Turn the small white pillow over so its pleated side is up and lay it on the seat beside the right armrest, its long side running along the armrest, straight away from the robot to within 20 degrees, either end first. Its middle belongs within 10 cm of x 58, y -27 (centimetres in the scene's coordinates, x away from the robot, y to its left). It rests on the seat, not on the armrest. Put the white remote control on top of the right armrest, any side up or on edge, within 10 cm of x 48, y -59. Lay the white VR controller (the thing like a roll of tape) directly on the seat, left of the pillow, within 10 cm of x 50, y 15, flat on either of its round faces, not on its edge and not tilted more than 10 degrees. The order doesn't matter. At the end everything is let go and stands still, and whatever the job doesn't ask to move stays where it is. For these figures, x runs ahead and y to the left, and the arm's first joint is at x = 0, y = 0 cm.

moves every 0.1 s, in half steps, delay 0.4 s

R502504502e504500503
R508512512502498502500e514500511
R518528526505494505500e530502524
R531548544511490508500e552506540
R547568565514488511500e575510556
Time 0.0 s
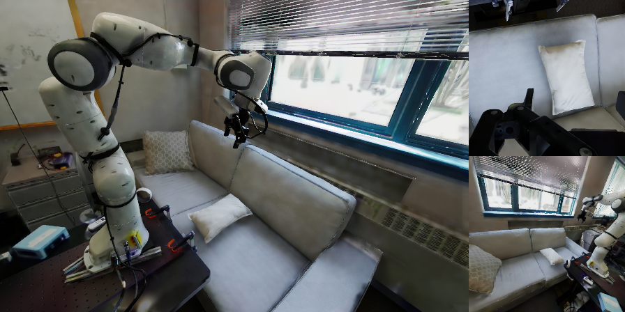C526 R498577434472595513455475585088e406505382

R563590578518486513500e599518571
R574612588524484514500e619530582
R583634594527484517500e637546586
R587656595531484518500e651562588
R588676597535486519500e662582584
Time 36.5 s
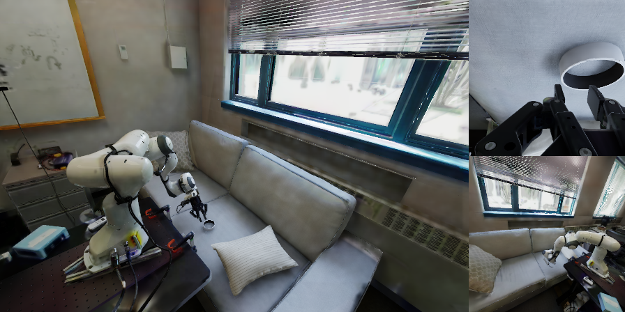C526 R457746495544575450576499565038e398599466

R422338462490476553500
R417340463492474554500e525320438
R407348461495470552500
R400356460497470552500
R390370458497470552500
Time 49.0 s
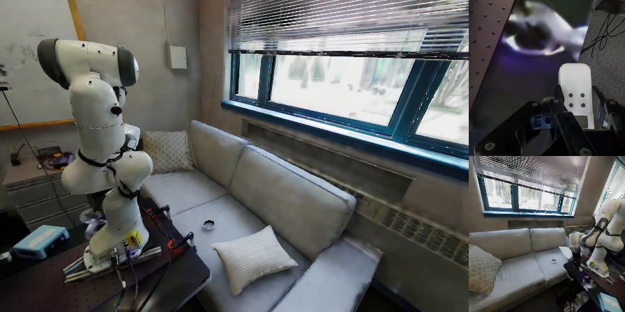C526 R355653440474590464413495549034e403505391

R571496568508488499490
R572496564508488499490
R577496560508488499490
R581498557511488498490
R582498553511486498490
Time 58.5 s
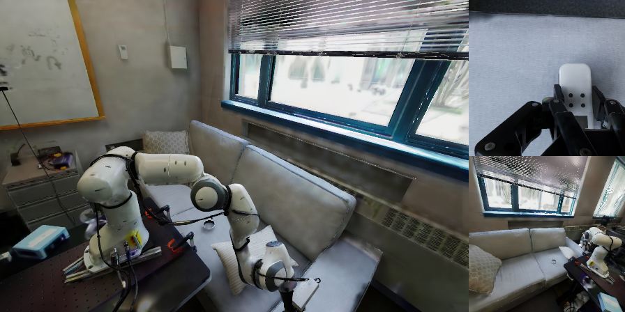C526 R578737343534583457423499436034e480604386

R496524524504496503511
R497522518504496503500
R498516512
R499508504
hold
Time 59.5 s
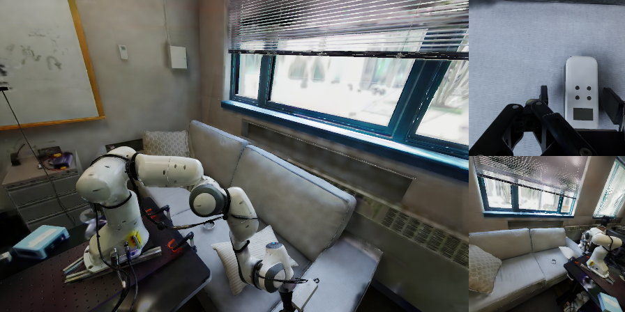C526 R578741345534585459424500436062e480606384

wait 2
R498496502
R498496502
R485450516
R475404528
R467360535
R459328535
R455362524
R447360521504506501500
R442358518504504501500
R449390513504504501500
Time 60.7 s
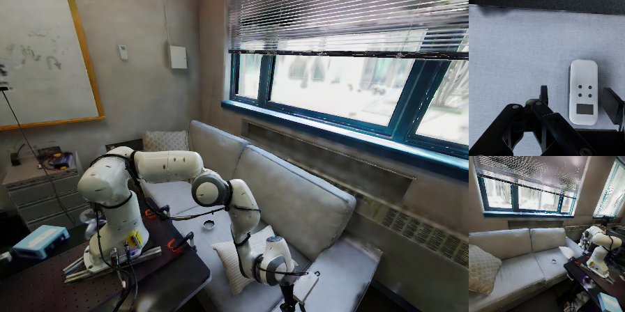C526 R579731349535584459425499434062e481597388

R456422508504504499500
R462458505506504499500
R469480503
R477488502
R486486501
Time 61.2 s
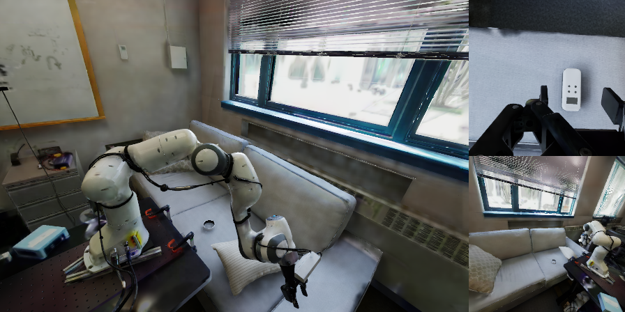C526 R577709352535584458425498434062e480575395

R490484500
R496484499
R498490500
R500496502
hold
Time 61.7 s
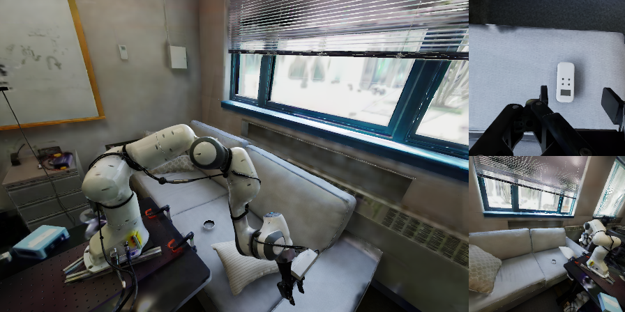C526 R573706353534585460424499435062e479570396

hold
R504502499
R505502497
R505502497
R504502499
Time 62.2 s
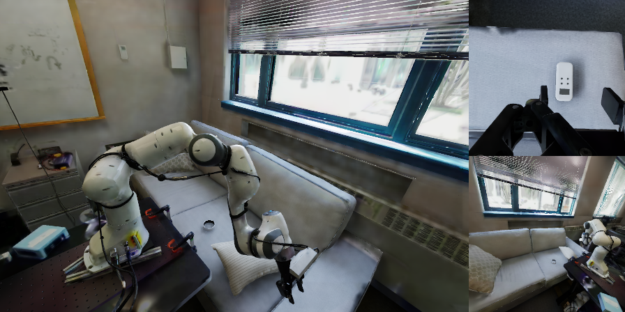C526 R572704353534585460424500435062e479568397

R504502499
R504504499
R504504499
R504502499
R504502499
R504502499
R504502499
R504504499
R502504498
R502504498
R500504498
R500504498
hold
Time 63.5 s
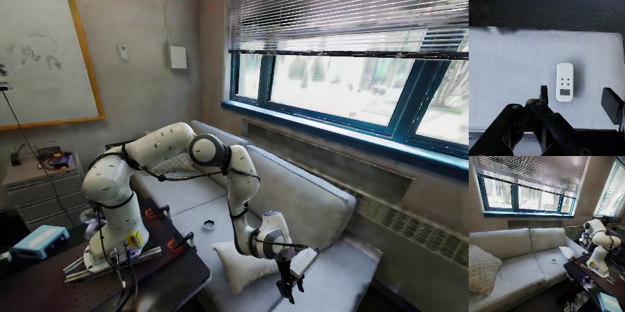C526 R572705353534585460424500435062e479568397

done
